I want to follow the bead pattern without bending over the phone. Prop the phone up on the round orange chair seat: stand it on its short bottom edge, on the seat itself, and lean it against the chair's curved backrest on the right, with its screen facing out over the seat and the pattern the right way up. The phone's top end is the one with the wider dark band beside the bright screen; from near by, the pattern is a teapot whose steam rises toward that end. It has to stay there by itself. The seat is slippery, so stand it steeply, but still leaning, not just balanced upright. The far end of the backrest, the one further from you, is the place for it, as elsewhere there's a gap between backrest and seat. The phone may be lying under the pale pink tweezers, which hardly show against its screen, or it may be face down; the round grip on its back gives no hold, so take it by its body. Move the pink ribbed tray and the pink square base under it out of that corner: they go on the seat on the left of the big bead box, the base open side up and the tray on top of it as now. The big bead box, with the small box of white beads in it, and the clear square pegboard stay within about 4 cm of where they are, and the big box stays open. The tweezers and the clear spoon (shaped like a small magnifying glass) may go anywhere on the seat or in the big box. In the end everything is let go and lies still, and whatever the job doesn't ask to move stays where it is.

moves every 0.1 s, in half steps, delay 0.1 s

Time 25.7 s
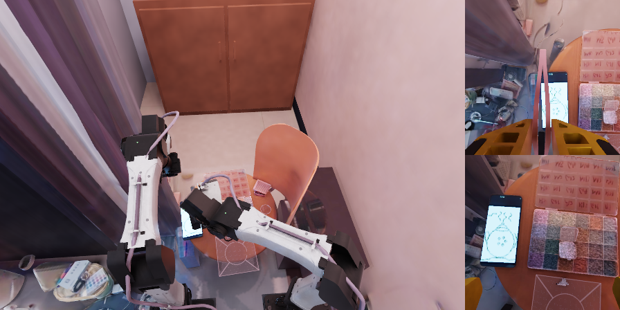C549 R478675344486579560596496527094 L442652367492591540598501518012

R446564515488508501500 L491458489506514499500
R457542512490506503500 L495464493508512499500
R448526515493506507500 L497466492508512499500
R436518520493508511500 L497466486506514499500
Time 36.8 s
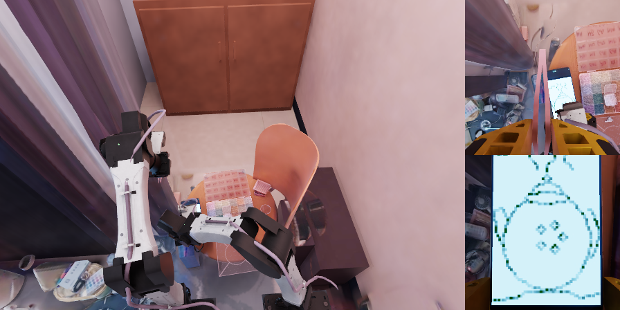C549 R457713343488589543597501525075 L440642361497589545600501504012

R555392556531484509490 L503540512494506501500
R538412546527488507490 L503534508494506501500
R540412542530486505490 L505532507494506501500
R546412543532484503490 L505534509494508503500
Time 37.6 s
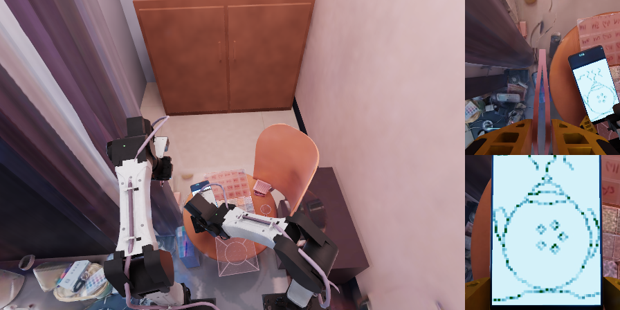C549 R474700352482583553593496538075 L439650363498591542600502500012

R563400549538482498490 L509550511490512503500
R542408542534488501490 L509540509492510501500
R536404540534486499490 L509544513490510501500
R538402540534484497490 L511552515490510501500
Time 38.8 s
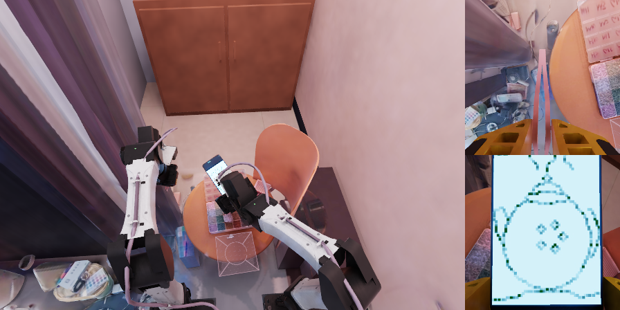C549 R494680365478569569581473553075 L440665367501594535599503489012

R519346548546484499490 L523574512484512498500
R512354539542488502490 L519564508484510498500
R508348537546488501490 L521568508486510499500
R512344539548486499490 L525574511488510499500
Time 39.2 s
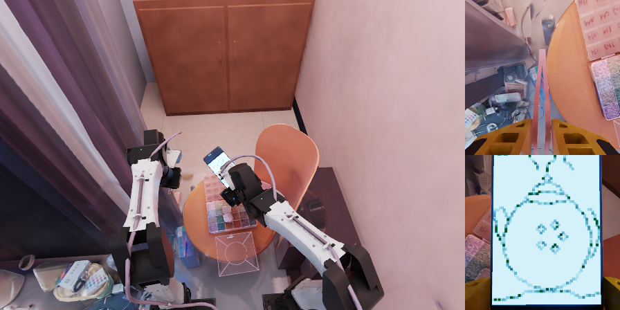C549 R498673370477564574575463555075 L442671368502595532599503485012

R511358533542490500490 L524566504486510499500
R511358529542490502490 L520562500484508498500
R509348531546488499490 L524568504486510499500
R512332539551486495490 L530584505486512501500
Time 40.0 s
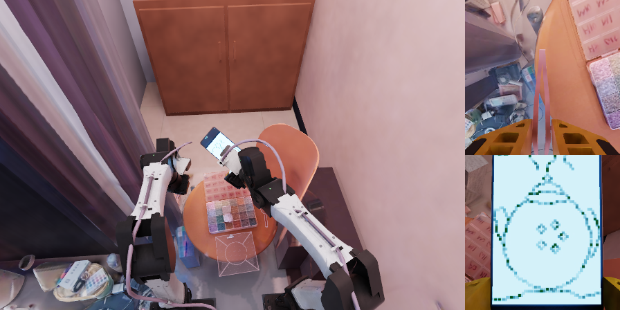C549 R500656379473550582563445555075 L446684370504596527598502478012

R505356529545488497490 L522576498484508500500
R504378519536492500490 L517562494486506501500
R504382521537488496490 L514562497488508503500
R505364533545486493490 L518576502488510503500
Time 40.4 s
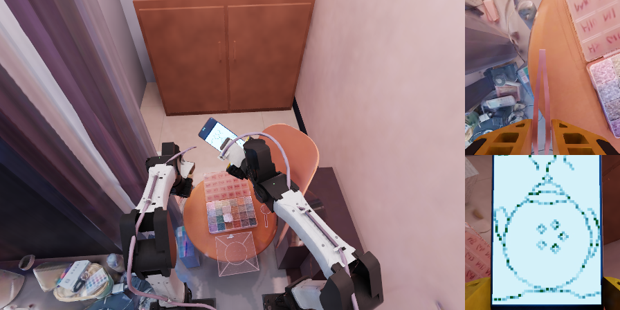C549 R500647383470542586556435552075 L448691371505597525597501476012

R505362529545488495490 L516576498486510503500
R506352525547486493490 L513582495484510502500
R506348525549482489490 L508582501484512500500
R506360521545486493490 L508572501486510501500
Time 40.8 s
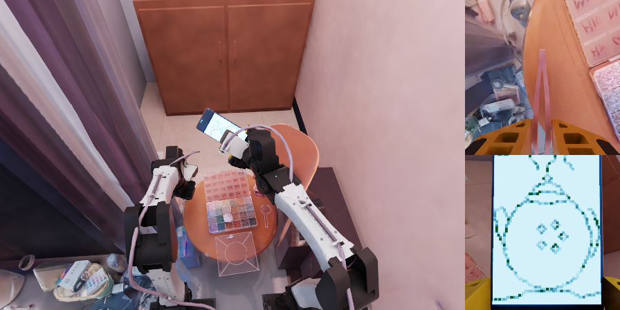C549 R501638389466533588548426547075 L449698373505597523596501472012

R506356517547486491490 L510578501484512500500
R507354515547484489490 L510576505488512501500
R509366511543488492490 L510566503488512499500
R508384499536492498490 L517560512490512499500
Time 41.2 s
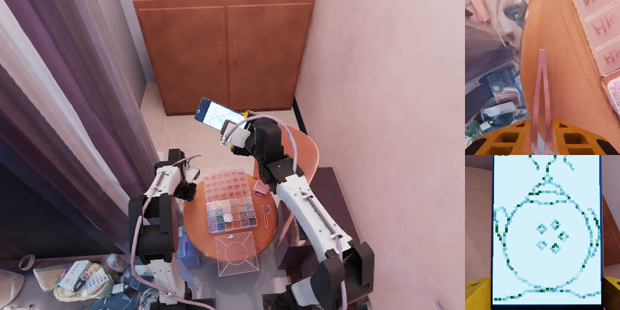C549 R501628394462524589539417539075 L449706375506598520595501468012

R505400490530494501490 L524552521494512499500
R505406490526496503490 L525546529496510500500
R509408491526498505490 L523540529498508500500
R509408489525500507490 L515536528
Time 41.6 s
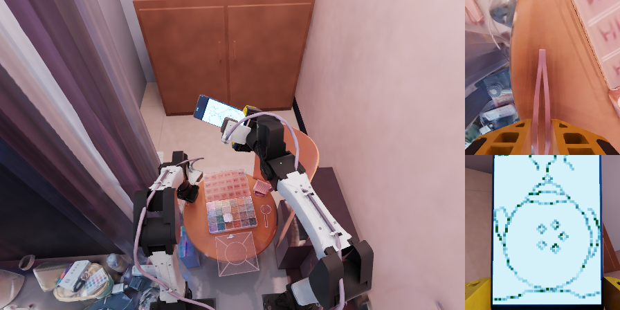C549 R501626395459522589535414537075 L451712377506598517593500464012

R511410489523500508490 L512536521
R511410487523500508490 L513532513
R511412487523500508490 L513530513
R511412487523500508490 L513530513
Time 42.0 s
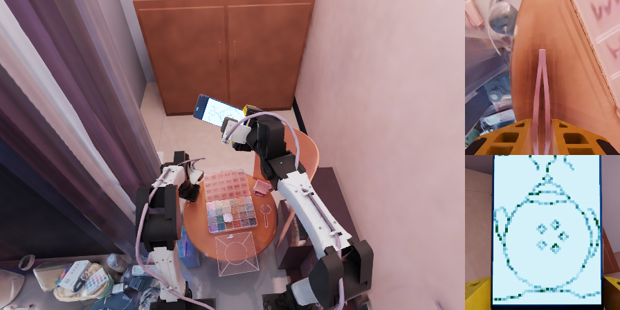C549 R501625395458521588534414537075 L451715380506598518593501464012

R509412487521502508490 L513532515
R511412487521502508490 L513536513
R511412489521502508490 L513532513
R511412489521502508490 L513528509
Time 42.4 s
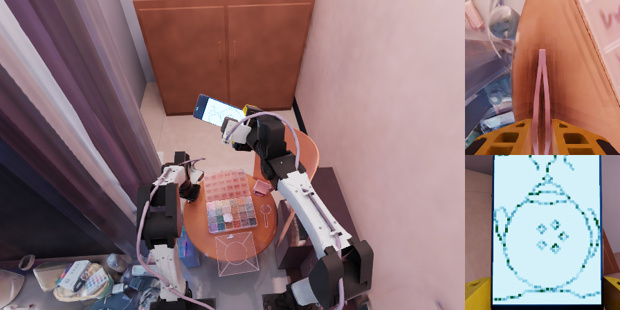C549 R501625395458521588534413537075 L451717381506598518593501464012

R511414487521502508490 L513522507
R511414487521502508490 L513520507
R511416487521502508490 L514520505
R511416487521502508490 L514520505
R511416487521502508490 L514520505
R511416487521502508490 L514520505
R511416487521502508490 L514520505
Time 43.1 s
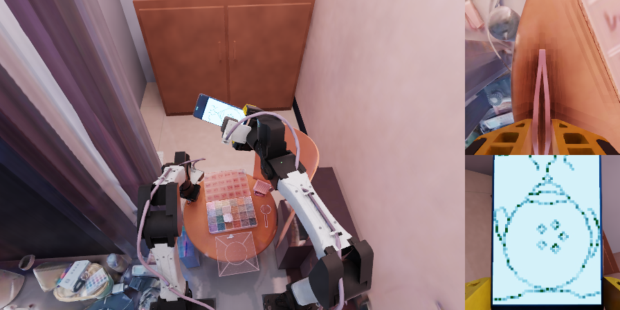C549 R501624395458520589535413536075 L451718382506598518593501464012

R511422487519502506490 L510516503
R509440487516502506490 L508512505
R507462487510500503490 L508512505
R505474488506500503490 L508512505
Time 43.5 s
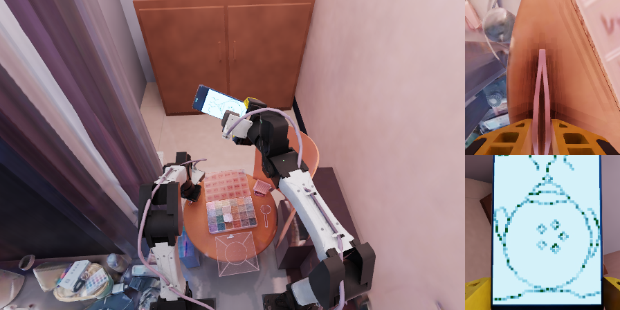C549 R501617395458514590537412530075 L451718382506598518593500463012

R505476488506500503490 L508514503
R505476488506500503490 L508514503
R505476488506500503490 L508514503
R505476488506500503490 L508514503
R505476488 L508514503
R505476488 L508514503
R503478490 L508514503
R501486494 L506510501
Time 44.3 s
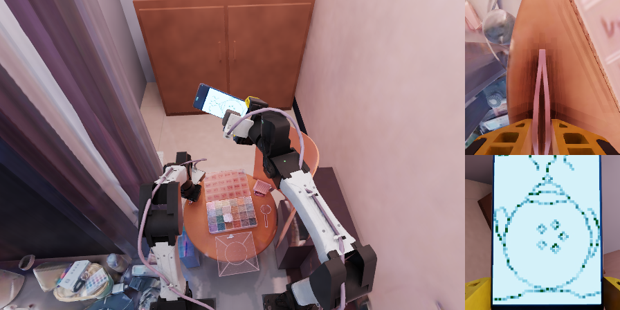C549 R502616395458512590537412529075 L452719382507598517593500463012

R500494498 L504504502
L502504500
L502504500
L502504498
hold
L500504498500500498516
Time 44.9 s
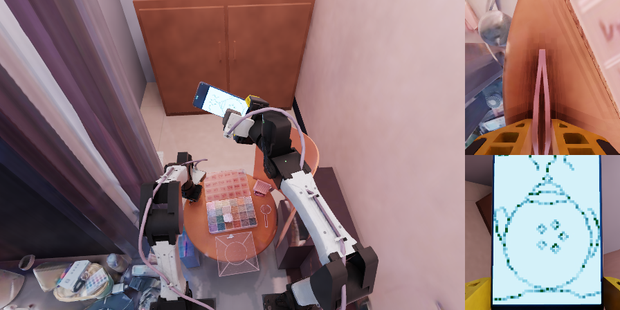C549 R502615394458511590537412528075 L452720382507598517593500462012

L500504498500500498516
L500504496498500500509
L501504494
L500504496
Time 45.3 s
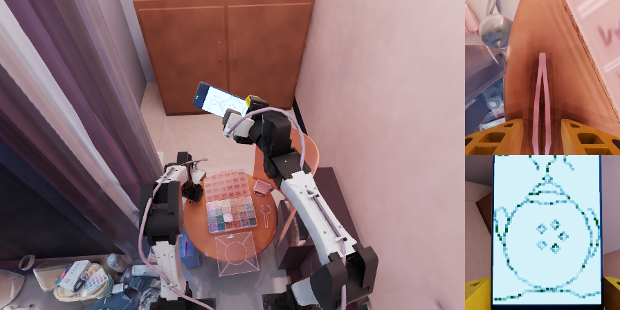C549 R502614394458511590537412528075 L452720383507598518593500462027

L500504496
L500478504504500500500
L499450514510500501500
L505426509510500501500
L512408499508500499500
L537404496514496497500
L558408500522492496500
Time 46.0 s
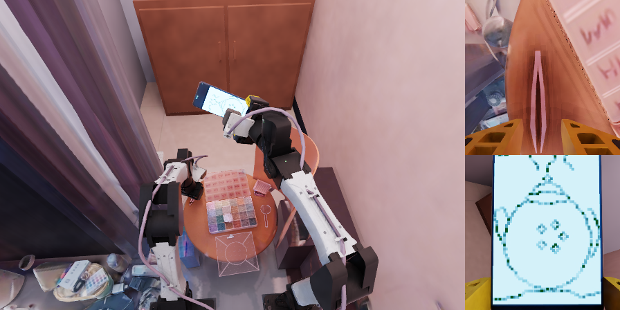C549 R502614394458511590537412528075 L454714383507598517592500462027

L567422497521490496500
L572448487519486496500
L570470479515482495500
L571482475512480497500
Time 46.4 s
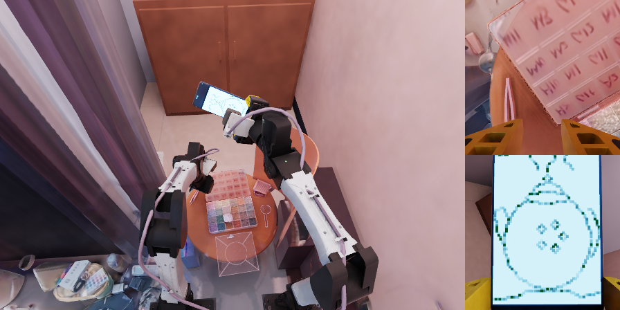C549 R502614394458511590537412528075 L469703384510595530592502461027

L571484475514478497538
L569482477518476498538
L567482477518476498518
L565482476518474498500
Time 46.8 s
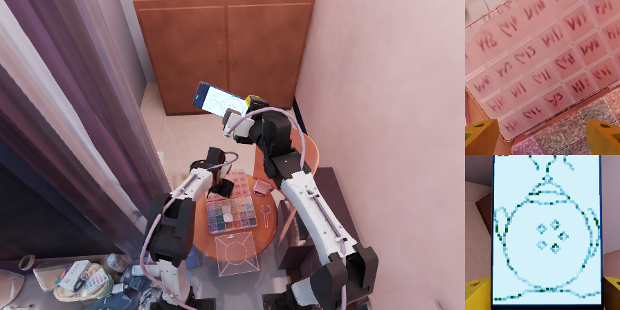C549 R502614394458511590538412528075 L482703383511592538593503465065

L563484476518474498500
L559484478520474498500
L556494480520474498500
L548502481520474498500
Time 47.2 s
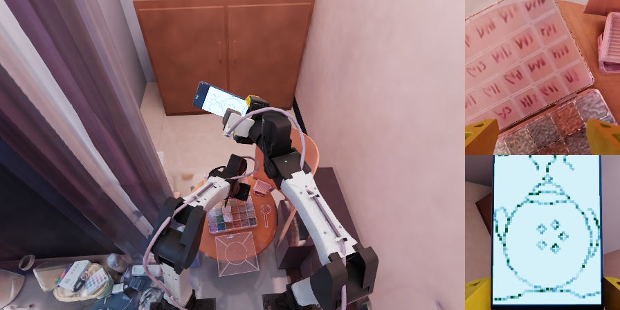C549 R502614394458511590538412528075 L498702381511587547595504470065

L538508482516476500500
L520512484512478501500
L511514493508482503500
L504522496506484503500
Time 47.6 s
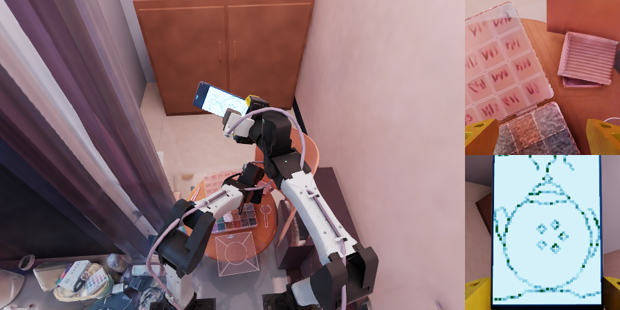C549 R502614394458511590538412528075 L509702379511582556597504475065

L504524498504488504500
L504522498502490504500
L500520498502490504500
L502514502504492502500
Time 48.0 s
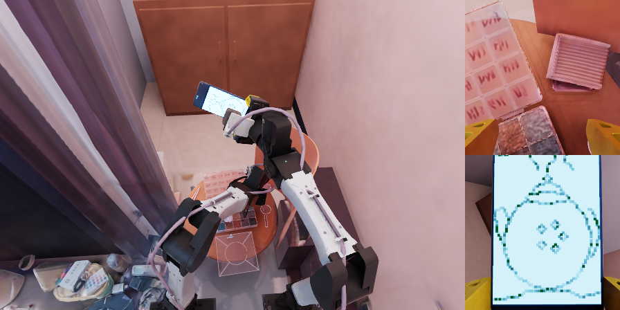C549 R502614394458511590538412528075 L512704379510581558597505477065

L502508504504492500500
L504508504504492502500
L502508504504492502500
L500504504504492502500
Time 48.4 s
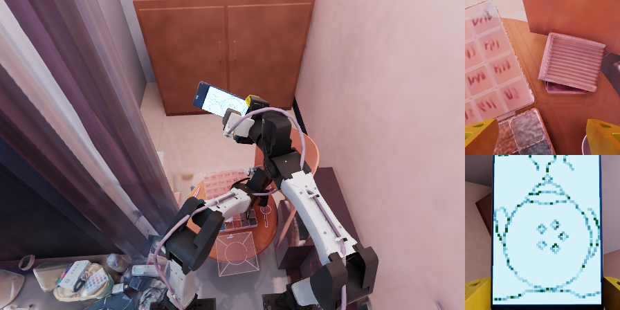C549 R502614394458511590538412528075 L515706379510581558597505477065

L495496506504492500500
L491494507504492500500
L491494507504492500500
L491494507504492502500
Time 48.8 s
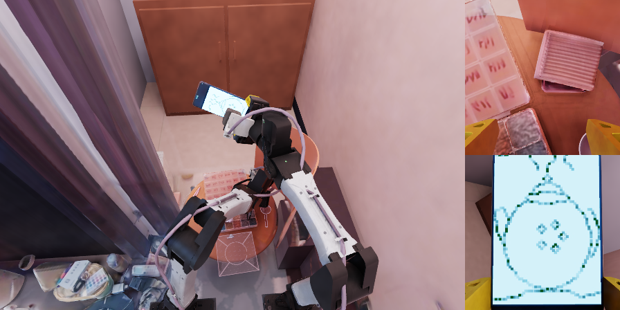C549 R502614394458511590538412528075 L515707379510580559597505477065

L491496507504492502500
L491494507504492502500
L491496505504492502500
L491496505504492500500
L491496505504494500500
L491498505504494502500
L490500503502494502500
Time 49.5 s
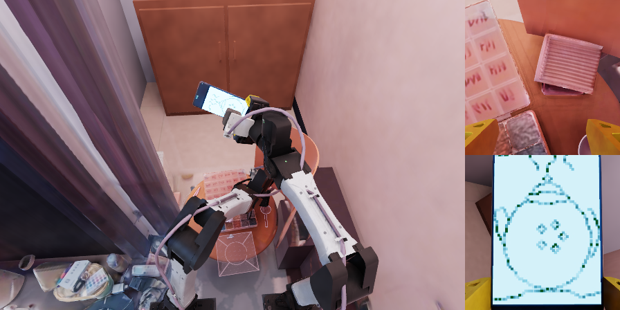C549 R502614394458511590538412528075 L515706379510580559597504478065

L490500503502494502500
L490500503502494502500
L490500503502494502500
L490500503502494502500
L490500503502494502500
L490500503502494502500
L492500501
L494500501
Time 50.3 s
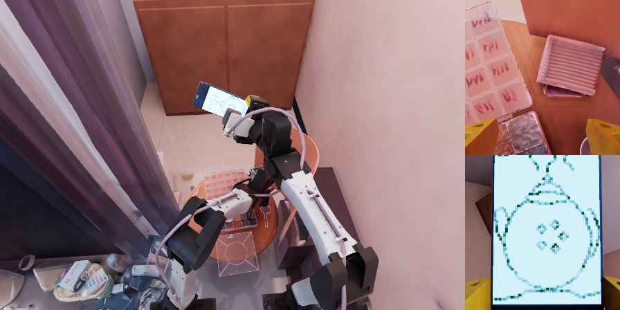C549 R502614394458511590538412528075 L515706380509579560598505479065

hold
hold
hold
L513512507502498500500
L527522515504496500500
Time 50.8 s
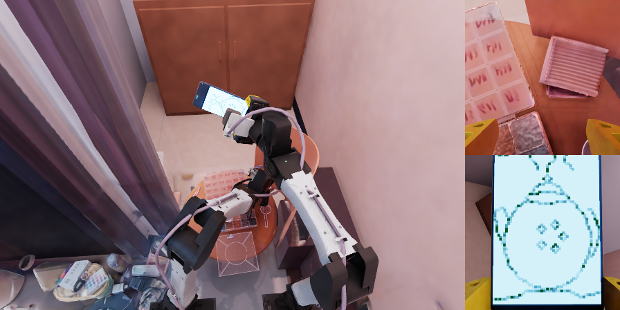C549 R502614394458511590538412528075 L514706380508579561598506480065

L540530518504494498500
L543528516504494498500
L531514513504494498500
L521510514504496498500
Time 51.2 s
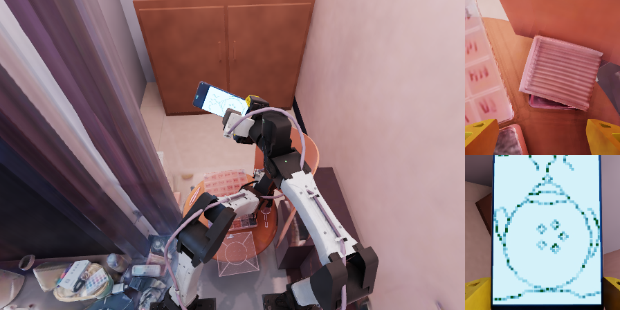C549 R502614394458511590538412528075 L520713382506579561598507482065

L516510516504496498500
L517514514
L513510507
L511508507
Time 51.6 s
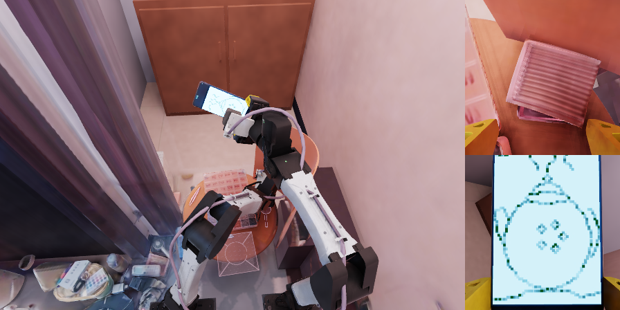C549 R502614394458511590538412528075 L521715384505578562599507484065

L511506509
L513510509
L511514507
L509510507
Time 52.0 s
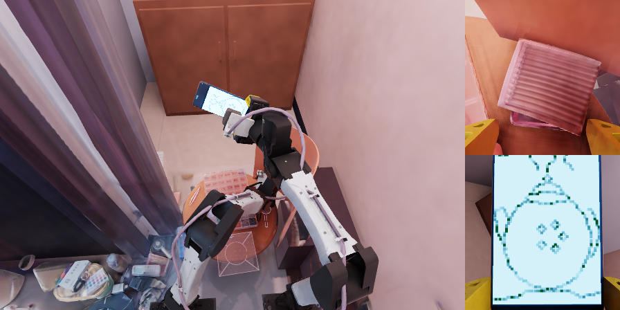C549 R502614394458511590538412528075 L522716385505578563599506485065

L508506505
L504506502
L504504502
L504504500
